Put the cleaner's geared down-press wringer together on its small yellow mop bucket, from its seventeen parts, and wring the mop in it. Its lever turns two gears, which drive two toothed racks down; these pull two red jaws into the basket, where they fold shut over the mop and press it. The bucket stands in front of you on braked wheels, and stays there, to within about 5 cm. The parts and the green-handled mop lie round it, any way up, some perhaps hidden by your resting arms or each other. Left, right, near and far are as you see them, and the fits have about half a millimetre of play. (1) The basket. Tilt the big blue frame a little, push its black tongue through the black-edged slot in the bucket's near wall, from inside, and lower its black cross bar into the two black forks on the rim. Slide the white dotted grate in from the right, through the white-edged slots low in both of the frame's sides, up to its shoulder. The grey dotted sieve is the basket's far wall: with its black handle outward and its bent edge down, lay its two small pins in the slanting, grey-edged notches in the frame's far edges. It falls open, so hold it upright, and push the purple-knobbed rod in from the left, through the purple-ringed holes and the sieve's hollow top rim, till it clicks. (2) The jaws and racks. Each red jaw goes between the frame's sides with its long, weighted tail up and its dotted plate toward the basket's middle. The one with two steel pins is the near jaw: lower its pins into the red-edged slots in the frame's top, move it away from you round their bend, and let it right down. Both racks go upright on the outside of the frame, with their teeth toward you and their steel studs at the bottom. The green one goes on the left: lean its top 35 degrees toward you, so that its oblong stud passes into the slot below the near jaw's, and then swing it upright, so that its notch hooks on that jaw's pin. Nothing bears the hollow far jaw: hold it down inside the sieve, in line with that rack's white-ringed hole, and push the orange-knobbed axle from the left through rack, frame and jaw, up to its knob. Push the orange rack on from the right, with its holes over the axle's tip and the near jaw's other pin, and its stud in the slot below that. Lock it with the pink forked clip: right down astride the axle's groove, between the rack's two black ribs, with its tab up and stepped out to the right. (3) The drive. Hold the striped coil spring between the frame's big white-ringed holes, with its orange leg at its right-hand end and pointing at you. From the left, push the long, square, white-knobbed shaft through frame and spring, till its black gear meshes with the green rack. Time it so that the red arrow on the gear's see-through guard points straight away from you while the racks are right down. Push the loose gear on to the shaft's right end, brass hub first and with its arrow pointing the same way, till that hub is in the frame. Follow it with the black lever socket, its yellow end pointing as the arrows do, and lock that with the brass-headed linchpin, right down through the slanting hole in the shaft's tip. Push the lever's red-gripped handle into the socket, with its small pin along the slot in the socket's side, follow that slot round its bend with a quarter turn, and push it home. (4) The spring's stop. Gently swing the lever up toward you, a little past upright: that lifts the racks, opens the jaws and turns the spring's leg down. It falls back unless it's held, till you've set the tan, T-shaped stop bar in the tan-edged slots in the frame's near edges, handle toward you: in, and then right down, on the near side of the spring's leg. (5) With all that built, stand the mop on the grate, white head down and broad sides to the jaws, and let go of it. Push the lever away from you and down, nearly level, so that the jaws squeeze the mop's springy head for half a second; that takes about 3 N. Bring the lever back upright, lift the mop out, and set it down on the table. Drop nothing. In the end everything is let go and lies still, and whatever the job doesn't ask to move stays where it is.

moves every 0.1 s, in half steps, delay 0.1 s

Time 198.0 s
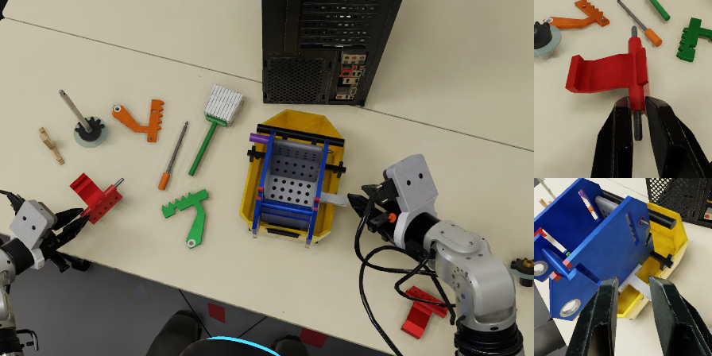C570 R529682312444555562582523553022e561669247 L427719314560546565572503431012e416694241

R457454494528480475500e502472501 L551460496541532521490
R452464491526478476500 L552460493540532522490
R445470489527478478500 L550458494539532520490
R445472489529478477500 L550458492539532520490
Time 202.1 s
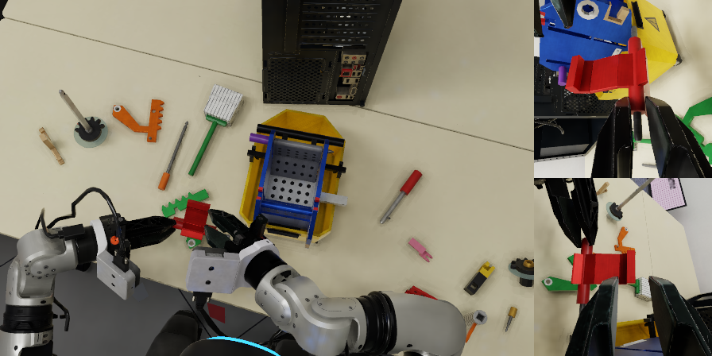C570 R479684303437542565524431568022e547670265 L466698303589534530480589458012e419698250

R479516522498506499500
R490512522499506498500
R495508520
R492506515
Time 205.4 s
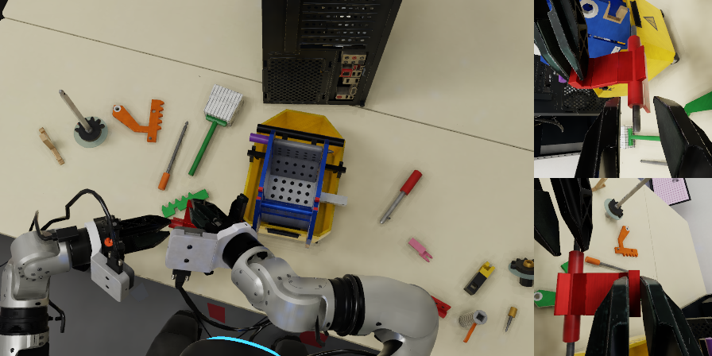C570 R473689309439544566525432569008e541672269 L463698302589534530481589458024e418697249

L486490496
L486492496
L484492494
L484492494
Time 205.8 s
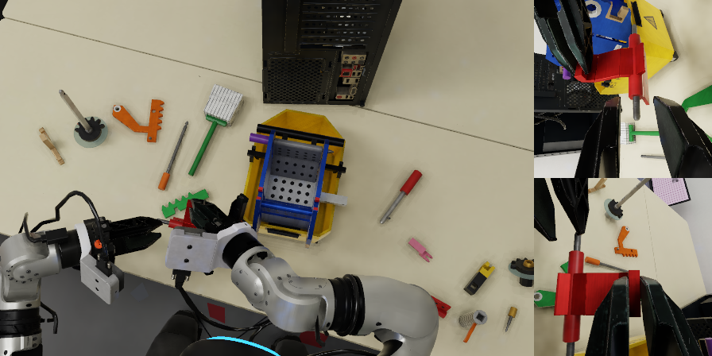C570 R473689309439544566525432569008e541672269 L461696302589533530481589458024e417695248

L484492494
L484492496
L489494497e488484495
L495496497e491486496
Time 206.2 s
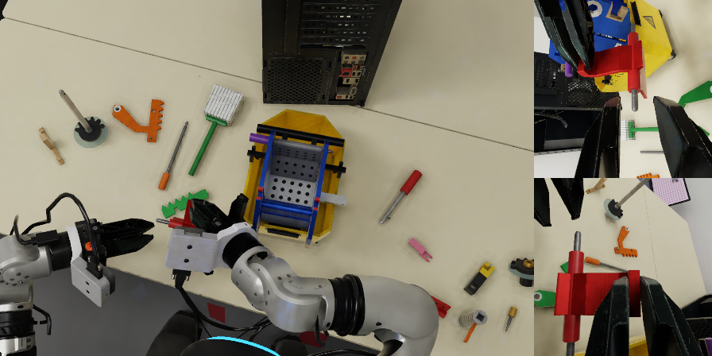C570 R473689309439544566525432569008e541672269 L458695301589534530481589458024e416694247

hold
hold
hold
hold
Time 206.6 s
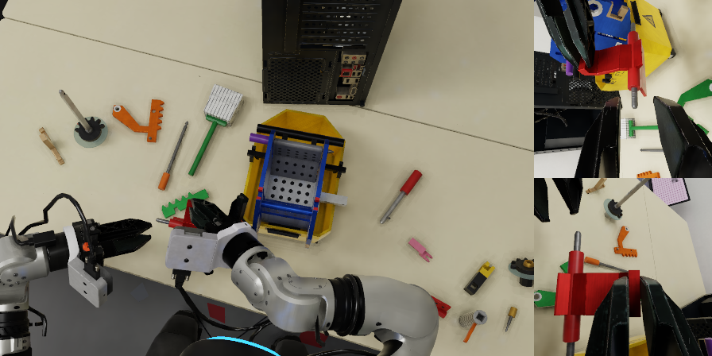C570 R473689310439544566525432568008e541672269 L458695301589533530481589458024e415692247

R517482487499500504493 L488494493496500501500
R536464473498500509493 L475490486490500503500
R546448464494500516493 L481492485484500502500
R544444465491500519493 L494494487482502501500
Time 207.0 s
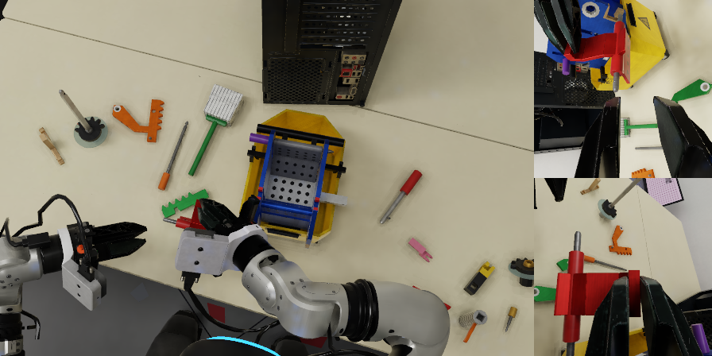C570 R478684308438541567528432567008e545671267 L456695299589536528479587455024e413690246

R543440467491500521493 L503498489477502500500
R545440468492500523493 L506500486477502500500e484466496
R546438470492500523493 L506502486476502503500e486464496
R544436471491500526493 L507500488478502502500
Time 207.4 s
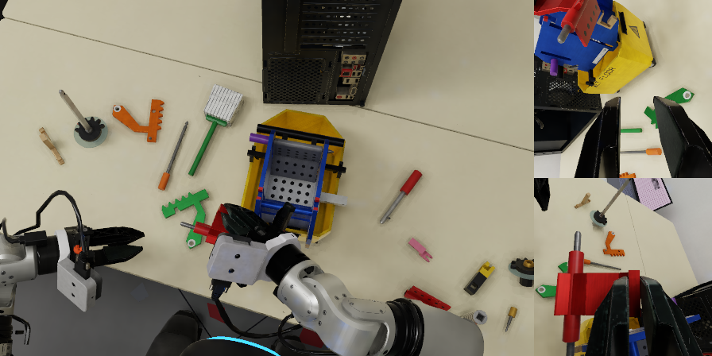C570 R487674303436536568538438569008e553669260 L455695296588541522477580444024e411685245

R523456479492498517493 L507496494485500498500
R524458483494498516493 L503498497491500498500
R533452484496498516493
R548438486497502520493
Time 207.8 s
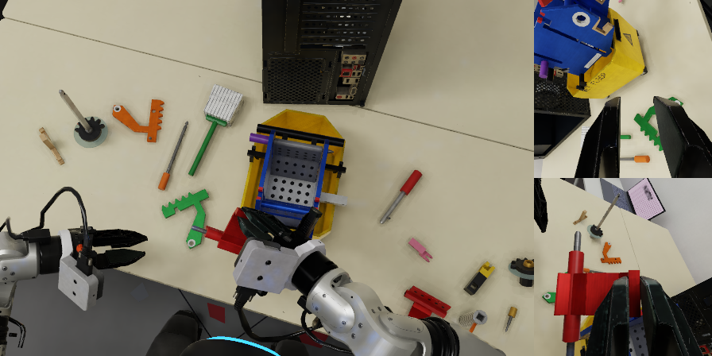C570 R493665300432530567544443570008e558666253 L457695295589542518477575438024e410682245

R530454489498500515493
R529450498504498513493
R533444505507496510493
R548432514513500509493
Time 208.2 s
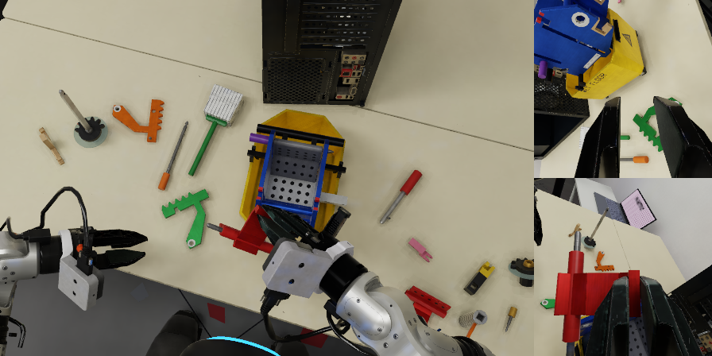C570 R499656298430524567548445569008e562665247 L457695295589543518477574437024e410682245

R534452511510500507493
R529458523518500499493
R526456534529498492493
R525464539537502483493
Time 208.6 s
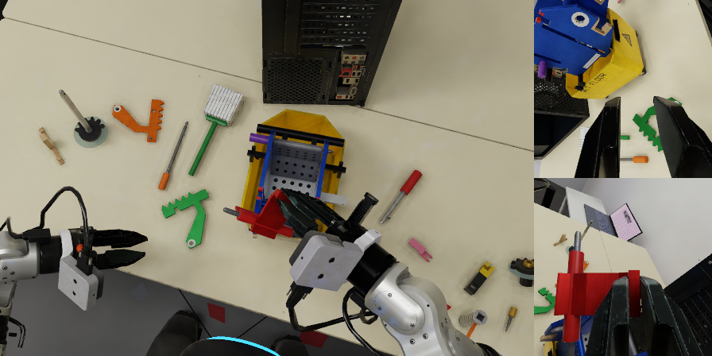C570 R504646301429515569547438563008e563664244 L457695295589543518477574437024e410682245

R519486532536504479493 Le498490499
R510506520534508474493 Le498490499
R504518515532510474493
R498526507532510472493
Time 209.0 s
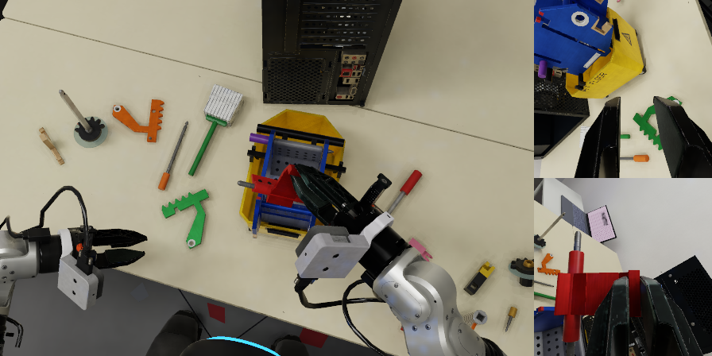C570 R507642305432507573540420545008e563665244 L456694295588543518476574438024e409681245

R495532505531512470493
R494538502531514470493
R492542500531514470493
R493544498529514471493
